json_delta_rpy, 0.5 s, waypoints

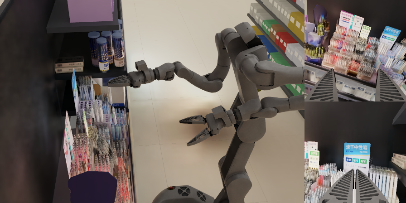R 654 -63 394, 96 29 0, 28 -96 3, 5. L 316 263 302, 95 1 -32, 11 -95 28, 119. Camera 621 1561 1385, -10 -82 -56, -99 12 0

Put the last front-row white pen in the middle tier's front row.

{"right": {"position": {"x": -14.5, "y": -4.9, "z": -82.4}, "rotation": {"roll": -1.1, "pitch": -0.2, "yaw": 0.1}, "grip": 0.01}}
